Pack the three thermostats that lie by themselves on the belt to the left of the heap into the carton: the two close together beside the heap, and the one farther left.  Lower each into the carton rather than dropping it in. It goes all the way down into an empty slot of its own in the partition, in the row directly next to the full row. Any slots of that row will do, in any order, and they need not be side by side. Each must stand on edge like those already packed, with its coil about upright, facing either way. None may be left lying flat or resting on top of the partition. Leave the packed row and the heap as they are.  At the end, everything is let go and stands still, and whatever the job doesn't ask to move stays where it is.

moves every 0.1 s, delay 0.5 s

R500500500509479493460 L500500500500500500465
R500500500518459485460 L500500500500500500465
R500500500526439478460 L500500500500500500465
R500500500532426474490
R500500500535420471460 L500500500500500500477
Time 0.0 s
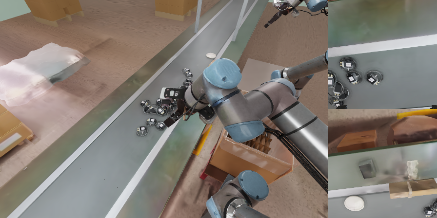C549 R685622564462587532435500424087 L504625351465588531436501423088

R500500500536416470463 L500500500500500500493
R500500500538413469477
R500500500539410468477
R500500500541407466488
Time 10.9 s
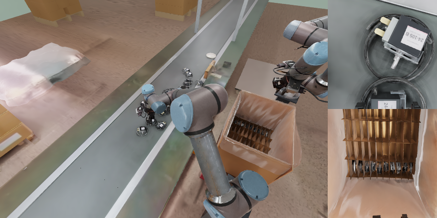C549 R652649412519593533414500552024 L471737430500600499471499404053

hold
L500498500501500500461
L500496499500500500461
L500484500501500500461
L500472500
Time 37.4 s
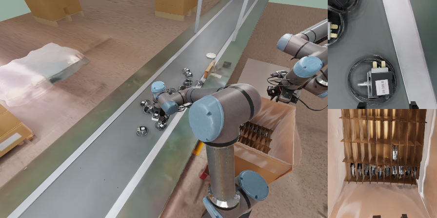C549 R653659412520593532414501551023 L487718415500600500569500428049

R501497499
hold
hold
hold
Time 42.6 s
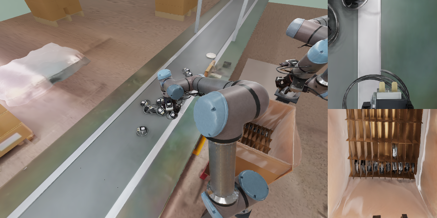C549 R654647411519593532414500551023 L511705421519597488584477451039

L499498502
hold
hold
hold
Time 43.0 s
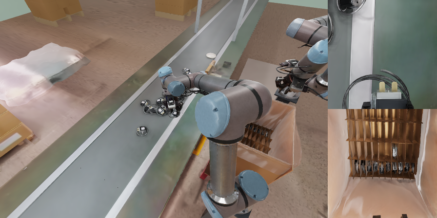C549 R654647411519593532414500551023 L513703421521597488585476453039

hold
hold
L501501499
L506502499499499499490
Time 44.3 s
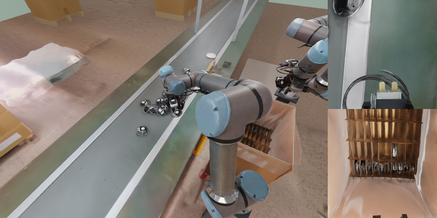C549 R654647411519593532414500551023 L518702422525596486587471459039

L587489491468471491490
L590485489464470492490
L593482488460469494490
L595478487456468496490
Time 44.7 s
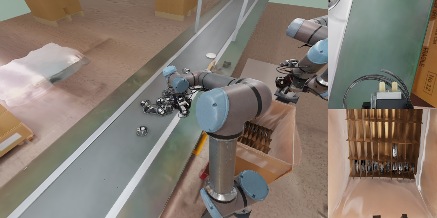C549 R654647411519593532414500551023 L533702421537590477589459479039

L596474487453468498490
L596471487450468501490
L595468488447469503490
L594465488444470506490
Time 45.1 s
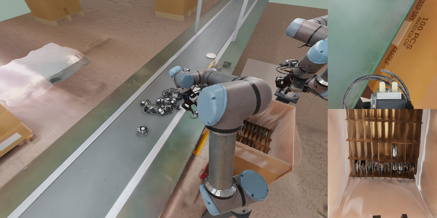C549 R654647411519593532414500551023 L554700419551579465586451513039

L592464490442472509490
L590463491440473511490
L587463493439475514490
L584464495439477516490
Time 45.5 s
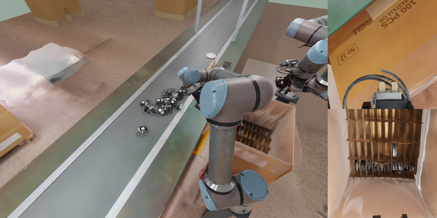C549 R654647411519593532414500551023 L577693416563561453576462553039

L581465497439479518490
L578467499440481519490
L575470500441483520490
L572473501443485521490
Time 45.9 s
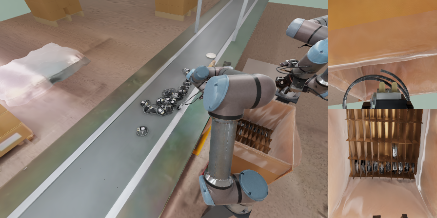C549 R654647411519593532414500551023 L599685413572540444561500579039

L568476502445486521490
L563479503447488521490
L559482504450489521490
L554486504454491520490
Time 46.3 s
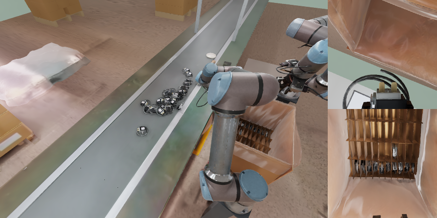C549 R654647411519593532414500551023 L618676413578522442544548576039

L549489504458492518490
L543491503462493517490
L537494503467495515490
L531495502472496513490
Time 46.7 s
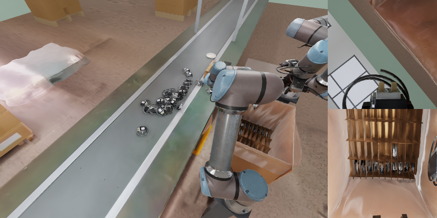C549 R654647411519593532414500551023 L634670413582509444525583550039

L525497502478497510490
L518498501484498507490
L512499501490498504490
L507500500494499503490
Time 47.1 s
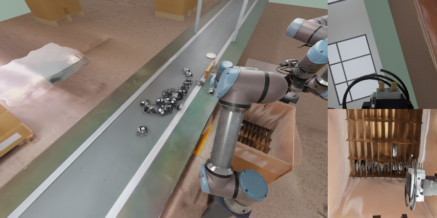C549 R654647411519593532414500551023 L645667414585503447509598520039

L504500500497499501490
L502501500
hold
hold
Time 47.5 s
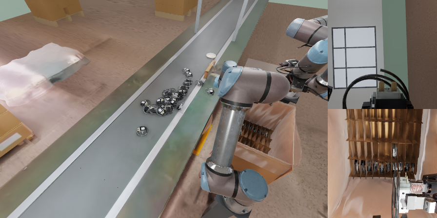C549 R654647411519593532414500551023 L651666415586501449501600503039

hold
hold
hold
hold
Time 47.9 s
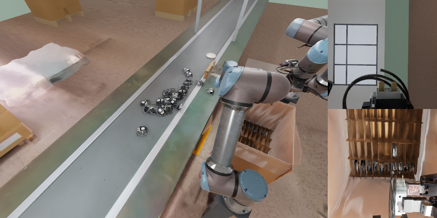C549 R654647411519593532414500551023 L652666415586500449500600501039

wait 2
R498508501
R496522503
R495529504
R495526504
R497519503
R498511502
R499506501
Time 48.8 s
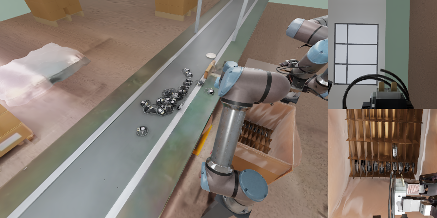C549 R654648411519593532414500551023 L652667415586500449500600500039

R499503501
hold
hold
hold
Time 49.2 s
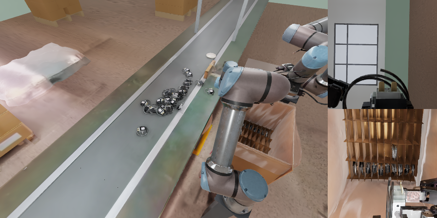C549 R653654412519593532414500551023 L652667415586500449500600500039

hold
R500499500501500500476
R500499500500500500476
R500499499500500500476
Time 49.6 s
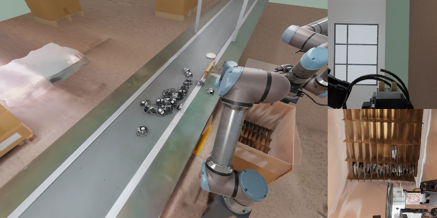C549 R653655412519593532414500551023 L652667415586500449500600500039

hold
R500499499500500500489
R499499500500500500495
R499500500500500500495
R499500500500500500495
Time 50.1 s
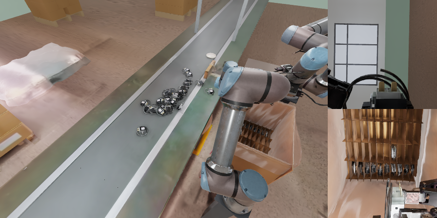C549 R653655412519593532414500551010 L652667415586500449500600500039

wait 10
L501500500500500500514
L501500500500500500514
L501500500500500500514
L501499500500500500514
L501499500500500500513
